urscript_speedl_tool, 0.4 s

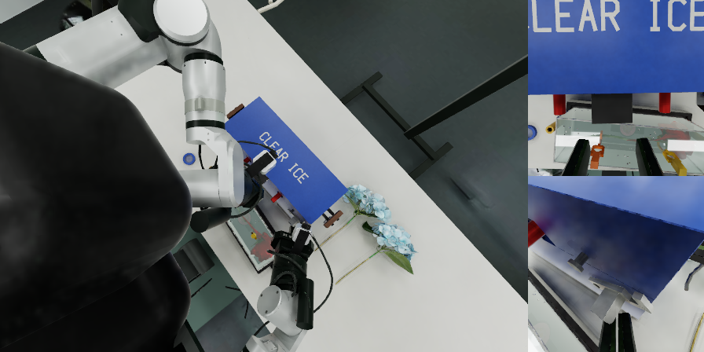R 88 747 3, 18 62 77, 95 10 -30, 0. L -41 642 118, 24 95 20, 65 0 -76, 41. Camera 894, 0 98 22, 100 0 0

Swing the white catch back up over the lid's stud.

speedl(in_tool([0.036, -0.019, -0.013, 0.05, -0.04, -0.18]), a=5) # right
rq_move(255) # right
speedl(in_tool([0.000, 0.000, 0.000, 0.00, 0.00, 0.00]), a=5) # left
rq_move(140) # left
